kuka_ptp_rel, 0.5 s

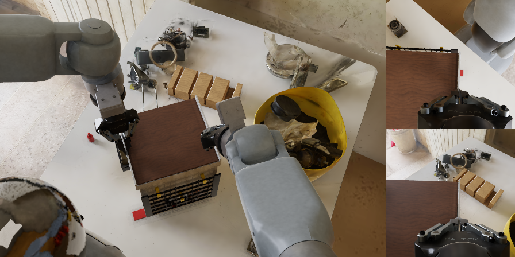R joints -76 -64 49 120 132 -17 -13, 453 -51 278, 39 46 -80, 75 -66 -2, 4. L joints 86 56 -72 -112 -61 2 71, 310 88 284, -18 -19 -96, -74 67 1, 4. Camera 43 -229 1156, 40 22 -89, 47 -88 0

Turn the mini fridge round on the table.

R: PTP_REL {A1 -6.58, A2 -1.26, A3 2.55, A4 -8.27, A5 -10.50, A6 1.48, A7 -11.48}
R: GRIP(0.0)
L: PTP_REL {A1 -4.87, A2 0.57, A3 3.12, A4 -3.78, A5 -6.78, A6 9.63, A7 -5.03}
L: GRIP(0.0)
